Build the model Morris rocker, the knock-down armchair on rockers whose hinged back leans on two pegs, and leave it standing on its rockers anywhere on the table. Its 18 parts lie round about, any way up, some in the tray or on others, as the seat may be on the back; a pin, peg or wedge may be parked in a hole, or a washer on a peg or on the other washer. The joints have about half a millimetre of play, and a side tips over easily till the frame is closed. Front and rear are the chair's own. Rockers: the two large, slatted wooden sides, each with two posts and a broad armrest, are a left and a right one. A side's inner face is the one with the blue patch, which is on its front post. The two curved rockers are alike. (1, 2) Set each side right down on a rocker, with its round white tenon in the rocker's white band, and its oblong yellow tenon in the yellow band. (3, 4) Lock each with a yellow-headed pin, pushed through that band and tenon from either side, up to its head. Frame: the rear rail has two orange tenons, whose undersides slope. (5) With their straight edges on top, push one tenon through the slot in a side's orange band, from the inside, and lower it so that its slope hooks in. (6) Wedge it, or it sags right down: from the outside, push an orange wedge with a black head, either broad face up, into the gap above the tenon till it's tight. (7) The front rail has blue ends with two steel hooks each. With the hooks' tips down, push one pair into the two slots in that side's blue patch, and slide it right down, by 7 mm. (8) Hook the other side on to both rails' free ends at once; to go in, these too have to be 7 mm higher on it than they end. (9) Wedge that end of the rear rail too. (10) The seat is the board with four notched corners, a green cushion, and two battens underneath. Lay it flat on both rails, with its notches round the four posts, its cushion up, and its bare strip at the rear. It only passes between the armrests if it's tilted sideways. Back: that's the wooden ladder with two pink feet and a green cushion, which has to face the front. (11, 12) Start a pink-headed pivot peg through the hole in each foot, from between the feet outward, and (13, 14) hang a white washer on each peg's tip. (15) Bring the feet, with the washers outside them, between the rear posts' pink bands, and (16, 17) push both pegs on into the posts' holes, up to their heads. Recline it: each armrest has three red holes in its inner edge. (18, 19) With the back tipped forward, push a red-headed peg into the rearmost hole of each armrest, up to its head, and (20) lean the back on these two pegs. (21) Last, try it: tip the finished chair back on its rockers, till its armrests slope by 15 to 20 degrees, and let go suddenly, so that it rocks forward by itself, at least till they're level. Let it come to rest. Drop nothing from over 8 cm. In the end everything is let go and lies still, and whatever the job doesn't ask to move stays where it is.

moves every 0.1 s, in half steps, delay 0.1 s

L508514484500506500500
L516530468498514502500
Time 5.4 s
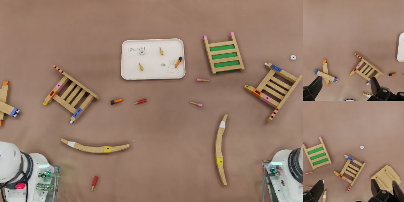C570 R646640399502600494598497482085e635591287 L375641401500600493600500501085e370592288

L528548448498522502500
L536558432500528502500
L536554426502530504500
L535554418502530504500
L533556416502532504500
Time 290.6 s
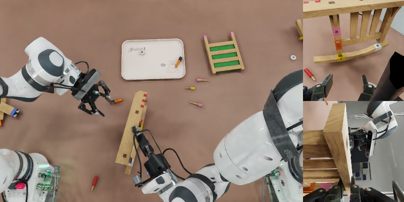C570 R480708300449501586500400501013e578611278 L452728322559568457445495417053e378591283

L496500494
L498500496
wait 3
R500502500
R498504498
R496506498500498498490
R496508496
R494510496
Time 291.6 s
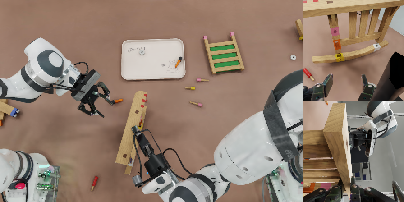C570 R480708300449501586500400501013e578611278 L451728321559568456445495417053e377591282

R494510498
R494510498
R492512498
R494512500
R494514500
R494514500
R494514500
R494514498
R494514498
R492514496
R490514496
R490514498
R488510498
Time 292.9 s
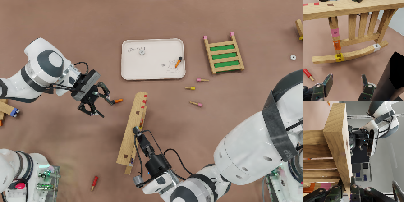C570 R481709300448502586499400501013e578612278 L451728321559568456445494417053e377591282

R488508500
R488508500
R490508500
R492510498
R492510498
R492510496
R490510496
R490510496
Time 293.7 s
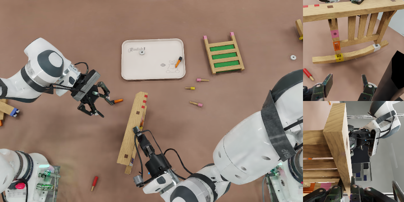C570 R481710300448502586498400501013e577612279 L451728321559568456445494417053e377591282

R490510496
R488512496
R488512496
R490512496
R490512496
R490512496
R490512498
R492512498
R494512500
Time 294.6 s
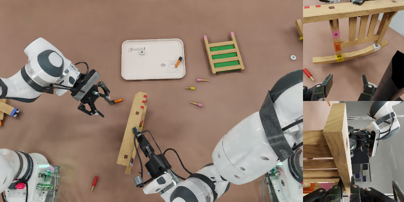C570 R480710300447500585499400500013e576613279 L451728322559568456445494417053e377591282

R494512500
R496508500
R498506498
hold
R500486500
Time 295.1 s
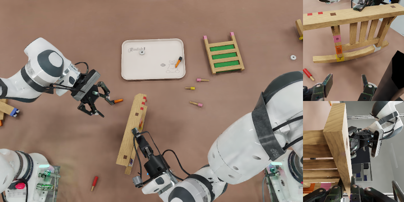C570 R480714300448502586499400501013e574615279 L451728322559568456445494417053e377591282

R500480500
R500480500
R502482500
R502482500
R502484500
R504486500
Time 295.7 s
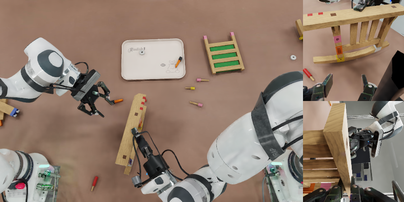C570 R479712300448501586500400501013e574615279 L451728322559568456445494417053e377591282

R504492498
R506498498
R508502498
R510502500
R508502500
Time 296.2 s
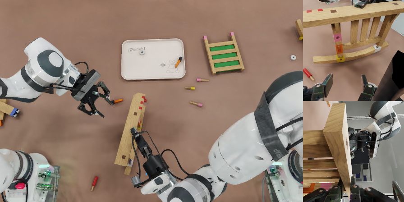C570 R479711300448501585499400500013e575614279 L451728321559568456445494417053e377591282

R506500502
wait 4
R502504500
R502506500
R504510500500500502490
R504514498
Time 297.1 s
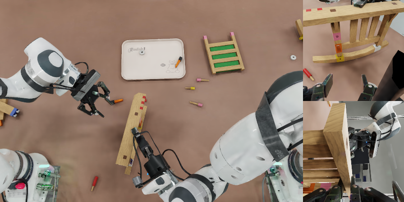C570 R479711300447501585499400500013e575614278 L451728321559568456445494417053e377591282

R504516498502500504490
R504520496502500506490
R504520496502500508490
R504522496502500508490
R502522496502500508490
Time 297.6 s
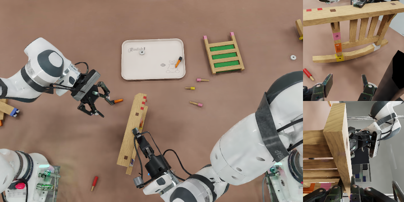C570 R480712299447500585499400500013e575614278 L451728321559568456445494417053e377591282

R500522498502500508490
R498522498502502508490
R498522500500502508490
R498522500500502508490
R496522500
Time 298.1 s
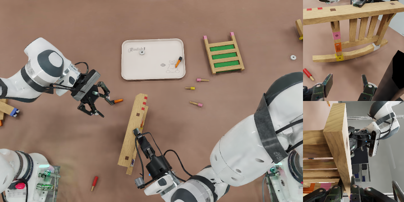C570 R481712299448499585501400499013e575614278 L451728321559568456445494417053e377591282

R492518500
R490514500
R490506500
R492502500
R494502500
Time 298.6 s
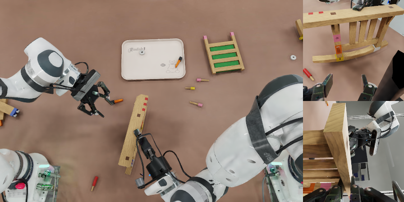C570 R481714299448497586503400498013e572617278 L451728321559568456445494417053e377591282

R494502500
R496502498
R496502498
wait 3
R500502500 L502476500500504498500
R500500500 L506452500502506498500
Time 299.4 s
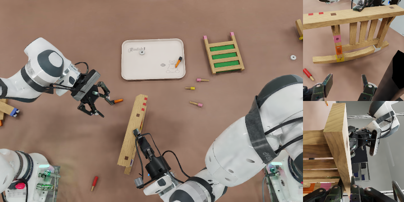C570 R481714299448497586503400499013e572617278 L451727321558568456444494417053e377591281

L510424502502510500500
L512402504506512500500
L512392502506512498500
L516390500508516498520
L518394496510520498520
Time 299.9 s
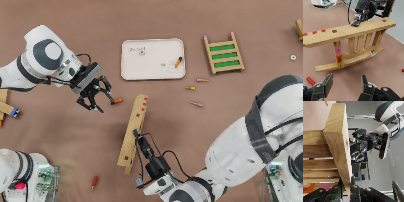C570 R480714299448497586503400499013e572617278 L454713322554569451437494422053e373590276

L520402498510522500520
L532408500510532502509
L542412502512540502500
L536438502510532500500
L544458504510536500500
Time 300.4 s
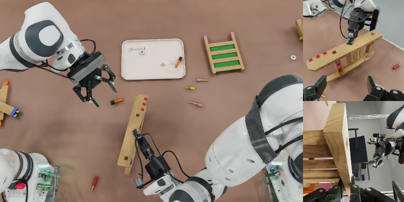C570 R480714299448497586503400499013e572617278 L458695322543573447423498436073e371589271

L548476504510542502500
L558490506510550504500
R504500500 L568498510512556502500
R504500500 L572506512510558500500
R504500500 L572512512510560498500
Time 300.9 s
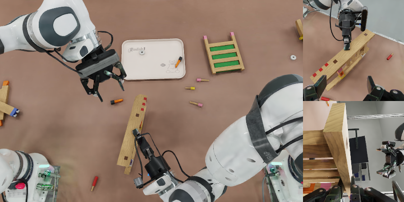C570 R480714299448498585502400499013e572617278 L465691323525579444409499458073e377590277

R504500500 L570516514510560498500
R504500500 L570518514510562498500
R504500500 L570524512510562498500
R504500500 L570532510510562500500
R504500500 L564542510508556498500
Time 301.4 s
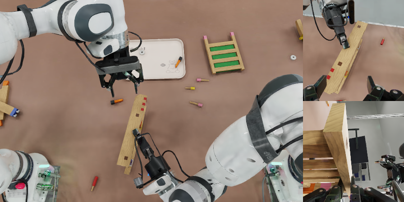C570 R480714299448498585502400499013e573617278 L475694325503584446400498491073e388594287

R504500500 L558546508504548498500
R504500500 L548544506502540498500
R504500500 L538536504500534498500
R504500500 L530530502500528496500
R504500500 L526524500500524496500
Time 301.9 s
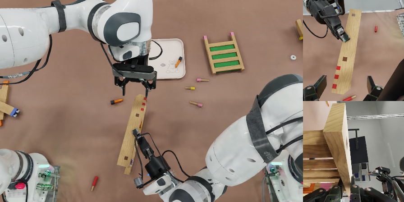C570 R480714299448498585502400499013e573617278 L481701326490586451401495512073e398599294

L522520498498520496500
L520520496498518496500
L520522496498518496500
L520522496498518496500
L520520496498516496500
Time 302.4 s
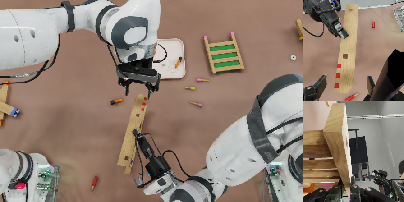C570 R480714299448498585503400499013e573617278 L483704327486587452402494518073e400601296

L518514496498514494500
L516510496498512494500
L514508496498512494500
L514506494498510494500
L514506494498510494500
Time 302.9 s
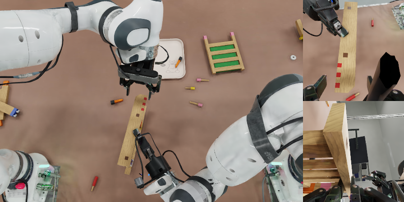C570 R480714299448498585503400499013e573617278 L483705327485587453402495521073e402601297

L514508494498508496500
L512506496498504496500
L508506500
L504502502
hold
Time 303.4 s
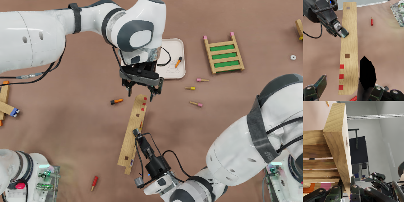C570 R480714299448498585503400499013e573616278 L485706326485587452403496525073e403602297

hold
hold
hold
hold
hold
L500498496
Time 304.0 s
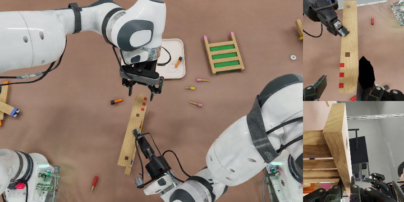C570 R480714299448498585503400499013e573616278 L485706327485587453403497524073e403602297

L500498496
L500498496
L500498496
hold
hold
hold
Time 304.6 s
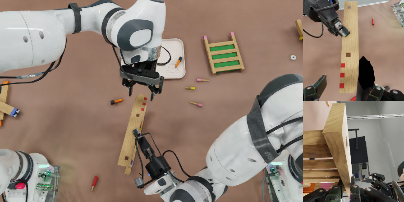C570 R480714299448498585502400499013e573616278 L485706327486587452403497524073e403602297

hold
L496506494
L494514490
L492526484
L490534478
L490530480
L490528478
L492522480
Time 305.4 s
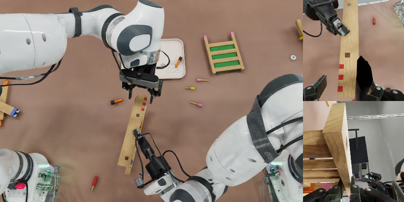C570 R481714299448498585502400499013e573616278 L485711325486587452403497523073e403602297

L494520480
L494518482
L494518482
L494518482
L494514484
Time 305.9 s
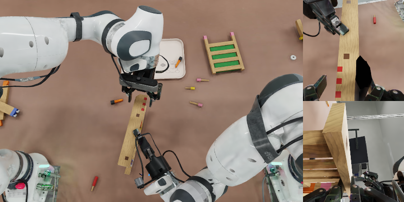C570 R481714299448498585502400499013e573616278 L484714323486587452403497523073e403602297

L496512484
L496508486
L496506488
L498504488
L498502490
